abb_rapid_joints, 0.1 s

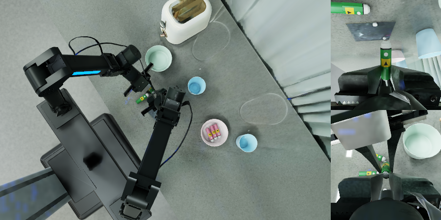R joints 34 118 85 -34 -27 129, 340 77 147, -1 57 -82, 100 0 -1, 10. L joints -4 105 45 1 51 64, 340 97 124, 25 -79 -56, 97 21 13, 17. Camera 304 -56 1131, 4 5 -100, 82 -58 0
T_ROB_R: MoveAbsJ [33.9,118.3,84.9,-33.9,-27.3,129.2], vmax, fine, tool0;
T_ROB_R: g_MoveTo 9.9;
T_ROB_L: MoveAbsJ [-4.1,104.8,44.5,1.2,50.8,63.9], vmax, fine, tool0;
T_ROB_L: g_MoveTo 17.5;

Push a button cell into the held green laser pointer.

T_ROB_R: MoveAbsJ [34.4,118.9,85.7,-34.3,-26.6,129.7], vmax, fine, tool0;
T_ROB_R: g_MoveTo 0.0;
T_ROB_L: MoveAbsJ [-4.1,104.8,44.5,1.3,50.9,64.0], vmax, fine, tool0;
T_ROB_L: g_MoveTo 0.0;
